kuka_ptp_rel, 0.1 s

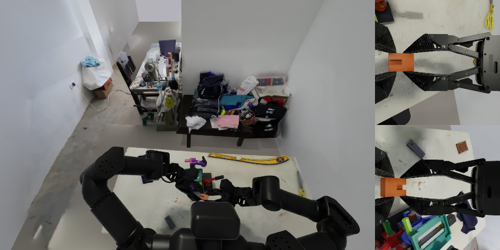R joints -64 -69 61 -150 -92 51 -5, 271 -15 171, 16 71 -69, 96 -27 -6, 29. L joints -143 39 -155 -130 78 -2 -31, 279 16 170, -23 -66 -72, -96 26 6, 30. Camera -62 75 1182, 63 3 -77, 7 -100 1

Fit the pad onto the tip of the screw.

R: GRIP(0.0)
L: GRIP(42.7)
